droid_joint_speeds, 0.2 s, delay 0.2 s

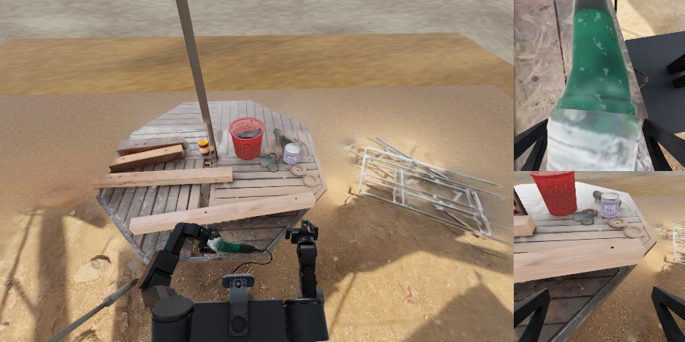R joints -7 14 -7 -134 -14 -5 74, 402 -265 264, 93 0 -37, -1 -100 -1, 99. L joints 36 -31 -33 69 45 -86 -53, 401 158 50, -12 -64 -76, -98 18 1, 89. Camera -78 -49 1243, 64 -2 -77, -3 -100 0

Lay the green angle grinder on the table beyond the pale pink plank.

[0.00, 0.00, 0.00, 0.00, 0.00, 0.00, 0.00, 0.01, 0.03, 0.01, -0.01, -0.05, -0.01, -0.02, 0.00, 0.14]
